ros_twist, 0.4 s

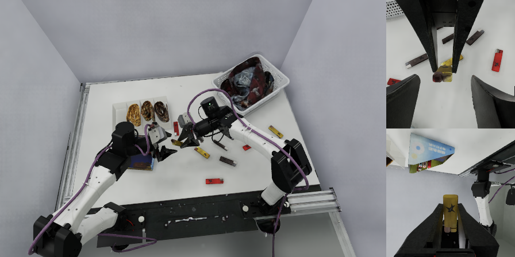R 249 24 196, -21 91 -35, -96 -25 -8, 23. L 235 57 231, 27 -93 -26, -96 -26 -6, 66. Camera -128 -1 987, 48 -3 -87, -9 -100 -2

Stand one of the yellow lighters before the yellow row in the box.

right_twist: {linear: {x: 0.000, y: 0.000, z: 0.000}, angular: {x: 0.00, y: 0.00, z: 0.00}}
right_gripper: {position: 0.012}
left_twist: {linear: {x: -0.001, y: 0.000, z: -0.001}, angular: {x: 0.00, y: 0.00, z: 0.00}}
left_gripper: {position: 0.066}
